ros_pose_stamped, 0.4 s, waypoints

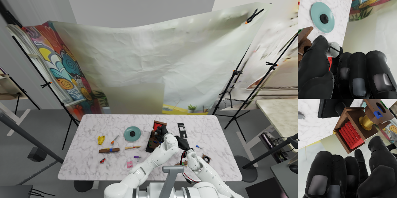R 431 -152 244, 30 94 -19, -95 30 -1, 25, tips 19 -137 207, 31 -155 193, 12 -122 113, 25 -126 115, 25 -115 98. L 476 -6 293, 5 67 -74, 100 -7 1, 22, tips -12 150 190, 0 169 192, -9 130 109, -4 127 98, 8 126 85. Camera -88 66 1320, 69 -1 -73, -1 -100 1
right_pose: {position: {x: 0.4310, y: -0.1516, z: 0.2436}, orientation: {x: -0.459, y: 0.618, z: 0.373, w: 0.517}}
right_gripper: {position: 0.0251}
right_thumb: {thumb_x: 0.0187, thumb_y: -0.1367, thumb_z: 0.2072}
right_index: {index_x: 0.0307, index_y: -0.1551, index_z: 0.1926}
right_middle: {middle_x: 0.0123, middle_y: -0.1218, middle_z: 0.1126}
right_ring: {ring_x: 0.0252, ring_y: -0.1257, ring_z: 0.1147}
right_little: {little_x: 0.0251, little_y: -0.1146, little_z: 0.0978}
left_pose: {position: {x: 0.4760, y: -0.0060, z: 0.2929}, orientation: {x: -0.684, y: -0.636, z: -0.264, w: 0.241}}
left_gripper: {position: 0.0217}
left_thumb: {thumb_x: -0.0118, thumb_y: 0.1502, thumb_z: 0.1896}
left_index: {index_x: -0.0003, index_y: 0.1691, index_z: 0.1919}
left_middle: {middle_x: -0.0086, middle_y: 0.1303, middle_z: 0.1091}
left_ring: {ring_x: -0.0040, ring_y: 0.1265, ring_z: 0.0977}
left_little: {little_x: 0.0085, little_y: 0.1260, little_z: 0.0853}

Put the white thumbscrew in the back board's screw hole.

right_pose: {position: {x: 0.4311, y: -0.1517, z: 0.2438}, orientation: {x: -0.459, y: 0.618, z: 0.373, w: 0.517}}
right_gripper: {position: 0.0280}
right_thumb: {thumb_x: 0.0190, thumb_y: -0.1368, thumb_z: 0.2071}
right_index: {index_x: 0.0308, index_y: -0.1548, index_z: 0.1923}
right_little: {little_x: 0.0250, little_y: -0.1146, little_z: 0.0977}
left_pose: {position: {x: 0.4774, y: -0.0084, z: 0.2807}, orientation: {x: -0.680, y: -0.635, z: -0.276, w: 0.240}}
left_gripper: {position: 0.0000}
left_thumb: {thumb_x: -0.0120, thumb_y: 0.1502, thumb_z: 0.1896}
left_index: {index_x: -0.0006, index_y: 0.1695, index_z: 0.1921}
